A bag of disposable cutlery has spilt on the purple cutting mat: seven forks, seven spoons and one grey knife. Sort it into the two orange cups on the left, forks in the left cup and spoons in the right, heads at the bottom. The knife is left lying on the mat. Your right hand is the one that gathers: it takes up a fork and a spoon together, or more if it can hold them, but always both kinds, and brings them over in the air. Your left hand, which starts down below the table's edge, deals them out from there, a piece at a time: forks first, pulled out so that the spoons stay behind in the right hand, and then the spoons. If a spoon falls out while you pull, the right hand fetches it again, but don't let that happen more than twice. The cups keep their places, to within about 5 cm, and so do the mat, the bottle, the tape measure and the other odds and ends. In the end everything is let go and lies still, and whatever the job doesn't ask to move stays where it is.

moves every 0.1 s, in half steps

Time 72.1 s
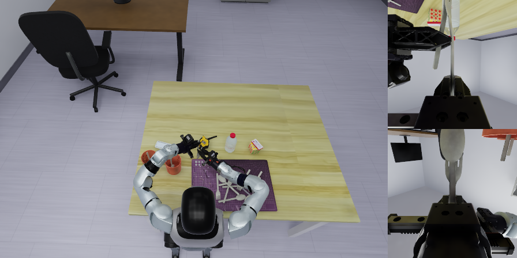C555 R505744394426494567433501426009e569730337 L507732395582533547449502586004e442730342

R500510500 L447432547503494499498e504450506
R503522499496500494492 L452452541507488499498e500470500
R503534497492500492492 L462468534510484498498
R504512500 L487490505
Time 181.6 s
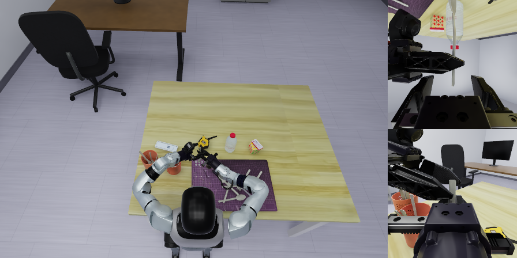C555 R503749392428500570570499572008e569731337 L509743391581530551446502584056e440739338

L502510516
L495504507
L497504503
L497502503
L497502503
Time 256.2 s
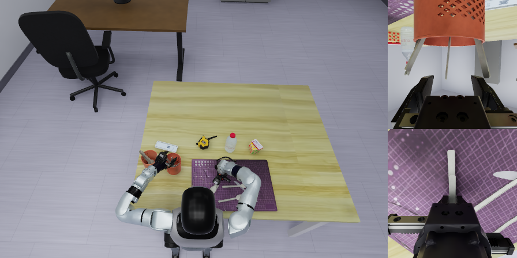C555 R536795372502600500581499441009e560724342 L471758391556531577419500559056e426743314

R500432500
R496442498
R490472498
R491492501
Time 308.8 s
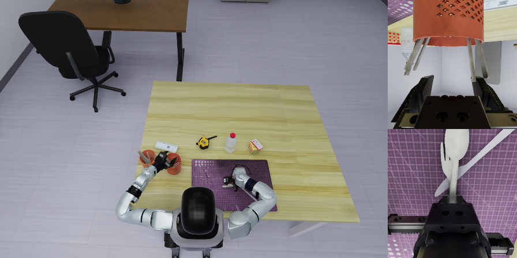C555 R555796364500600501503501400009e577733329 L471758391556531577419500559056e426743314

R499502491496500500491
R501502494496500498491
R502502496
R502502496
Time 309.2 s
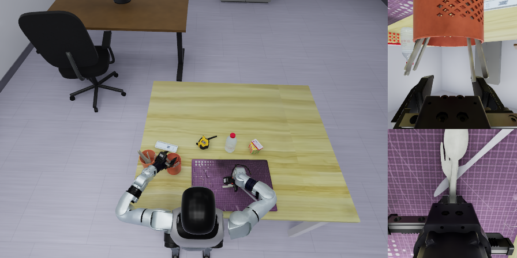C555 R555796363501600500503500400009e578733329 L471758391556531577419500559056e426743314

R500502496
R500502496
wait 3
R499468497
R499434497
R498440510506500501491
R495462517510500502491
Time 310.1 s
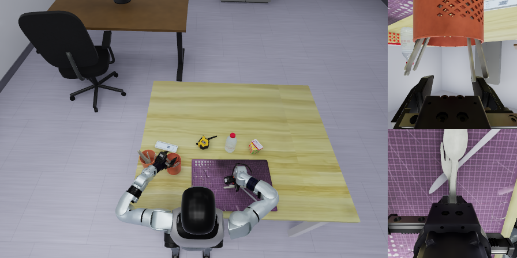C555 R556790360502600494504494400009e579730328 L471758391556531577419500559056e426743314

R494482519509500504491
R497484523512502503491
R499484523512502503491
R499484523513502501491
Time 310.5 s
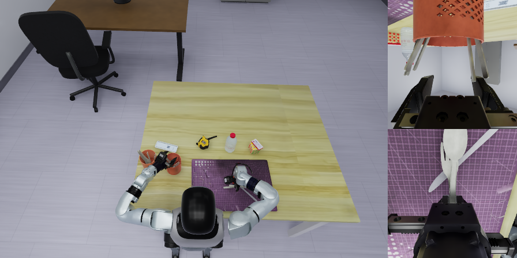C555 R556789360501600495504495400009e579729328 L471758391556531577419500559056e426743314

R498488519510500502491
R499492513506500501491
R499496506
hold
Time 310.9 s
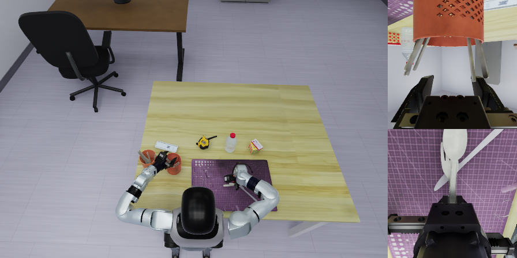C555 R556788362501600498503498400009e579729328 L471758391556531576419500559056e426743314

hold
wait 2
R468498504502492512491
R439498506502484525491
R442498504503484523491
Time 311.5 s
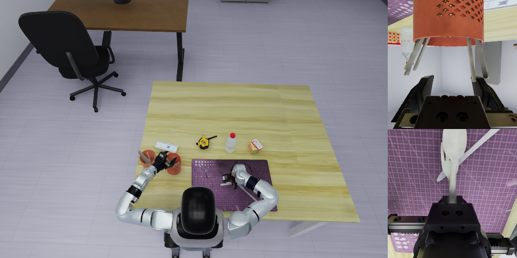C555 R550787363494600500508501400009e578729329 L471758391556531576419500559056e426743314

R437496499503484528491
R428490500504484532491
R442492497502488527491
R440486498503490529491
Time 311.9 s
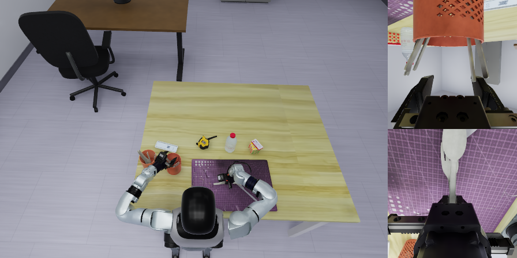C555 R540785364478598502515505401009e578731329 L471758391556531576419500559056e426743314

R431482499505490535491
R442484499503492528491
R437480499505494530491
R428476500504496536491
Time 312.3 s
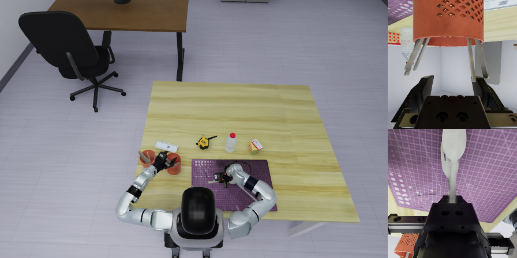C555 R530782365461592504516511402009e577733329 L471758391556531576419500559056e426743314

R442482497503496529491
R443478502505498530492
R436474503504500536491
R424468505505504545492
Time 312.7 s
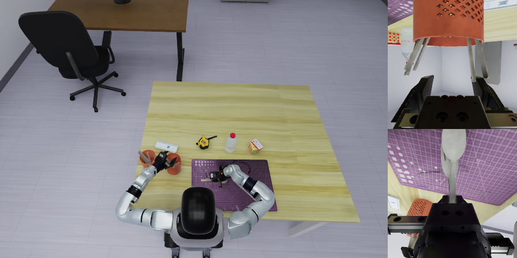C555 R520778365443582507514517402009e576736329 L471758391556531576419500559056e426743314

R426462510506506546492e492516503
R432458517505510545492e492516503
R436458516505512545492
R442458519503516545492
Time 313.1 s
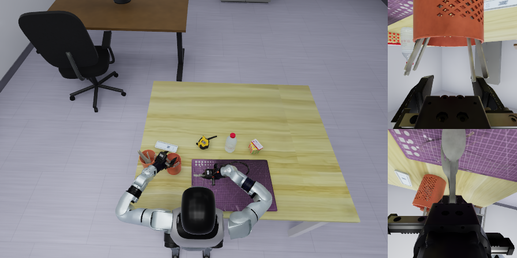C555 R509772369425564514502523403009e574740330 L471758391556531576419500559056e426743314

R450456525503518543492
R458452528503520543492
R463452530503520543492
R471450533502522540492
